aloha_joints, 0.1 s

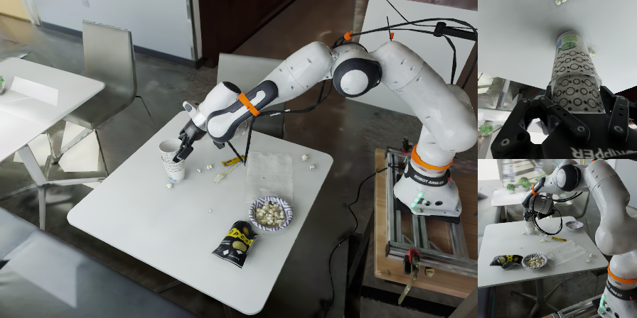R joints 2 56 9 -81 26 171 -43, 850 130 124, 55 25 -79, -40 92 1, 78. Camera 315 995 997, 24 -70 -67, -95 -31 0
[0.040, 0.969, 0.162, -1.411, 0.446, 2.990, -0.742, 0.88]

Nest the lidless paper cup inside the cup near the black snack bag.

[0.020, 0.956, 0.189, -1.443, 0.449, 3.023, -0.775, 1.00]
